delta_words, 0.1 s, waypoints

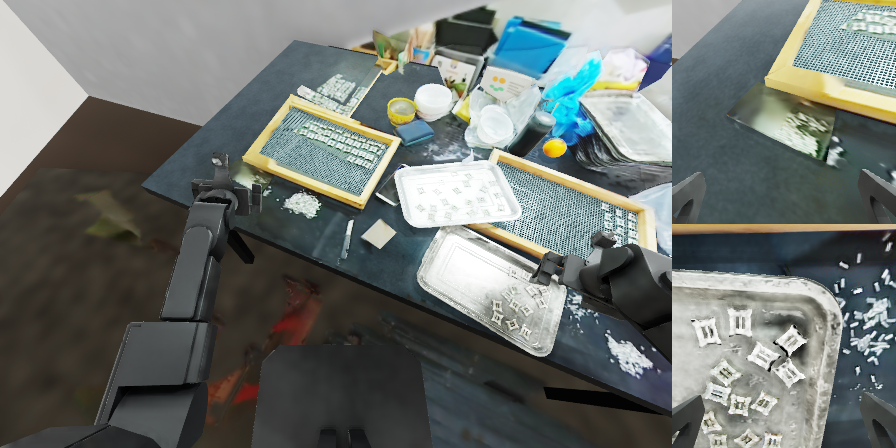R 472 535 144, 5 100 8, 86 0 -51, 99. L -249 505 394, -8 52 85, 99 14 0, 99. Base. Camera 602, 0 87 49, 100 0 0

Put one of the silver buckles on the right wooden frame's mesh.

R right 0 tipaway 1 close 1 L right 0 tipaway 0 close 1 B513507503
